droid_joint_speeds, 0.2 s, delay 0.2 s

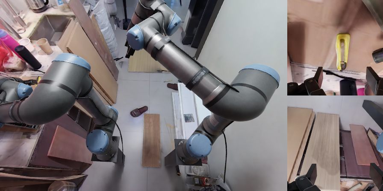R joints -42 -95 -75 -84 107 132, 432 136 303, -6 39 -92, -99 -14 0, 84. L joints -8 -96 -112 -46 59 -120, 342 780 78, 54 16 -82, -30 95 -1, 69. Camera -148 29 839, 50 1 -87, 4 -100 1

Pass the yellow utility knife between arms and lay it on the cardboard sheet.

[0.00, 0.00, 0.00, 0.00, 0.00, 0.00, 0.04, 0.01, 0.04, 0.02, -0.07, 0.00, 0.01, 0.20]
